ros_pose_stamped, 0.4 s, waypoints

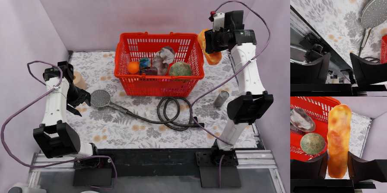R 461 -291 313, 72 11 -69, 24 -97 9, 48. L 205 336 194, 1 9 -100, 86 -51 -4, 60. Camera -185 28 947, 51 1 -86, -1 -100 -3
right_pose: {position: {x: 0.4608, y: -0.2906, z: 0.3126}, orientation: {x: -0.910, y: -0.126, z: -0.396, w: 0.007}}
right_gripper: {position: 0.0480}
left_pose: {position: {x: 0.2052, y: 0.3362, z: 0.1944}, orientation: {x: -0.868, y: -0.494, z: -0.026, w: 0.039}}
left_gripper: {position: 0.0595}

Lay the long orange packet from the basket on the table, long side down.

right_pose: {position: {x: 0.4788, y: -0.3700, z: 0.1710}, orientation: {x: -0.936, y: 0.015, z: -0.346, w: -0.060}}
right_gripper: {position: 0.0370}
left_pose: {position: {x: 0.2051, y: 0.3361, z: 0.1943}, orientation: {x: -0.868, y: -0.494, z: -0.026, w: 0.039}}
left_gripper: {position: 0.0603}
